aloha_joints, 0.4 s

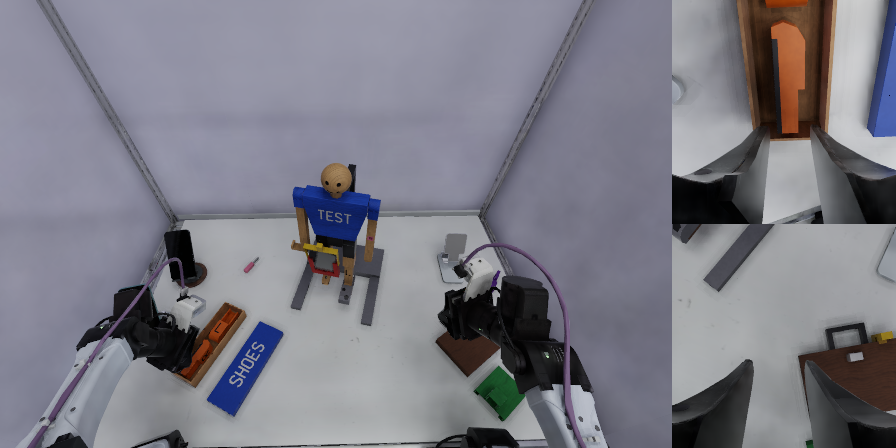R joints -3 47 49 -40 -20 -15, 251 -271 213, 77 30 -56, 37 -93 0, 40. L joints 17 67 42 -47 16 41, 215 346 79, 38 -19 -91, -44 -90 0, 29. Camera -79 -18 836, 69 -1 -72, -2 -100 0
[0.301, 1.174, 0.738, -0.821, 0.288, 0.713, 0.32, -0.057, 0.816, 0.853, -0.699, -0.355, -0.261, 0.44]

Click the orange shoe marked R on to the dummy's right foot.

[0.296, 1.196, 0.667, -0.725, 0.283, 0.699, 0.32, -0.057, 0.816, 0.853, -0.699, -0.355, -0.261, 0.45]
